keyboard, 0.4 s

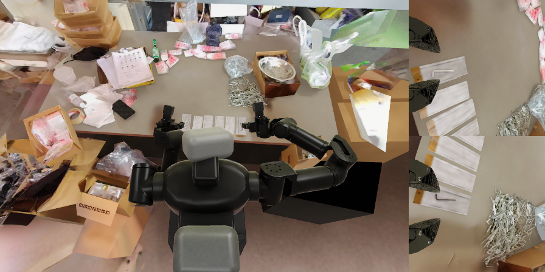R 249 1112 651, -11 81 58, 98 0 18, 44. L -173 1118 671, 24 71 67, 94 0 -33, 45. Camera 1231, -1 89 46, 100 1 0

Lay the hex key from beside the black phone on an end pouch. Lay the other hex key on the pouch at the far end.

esc
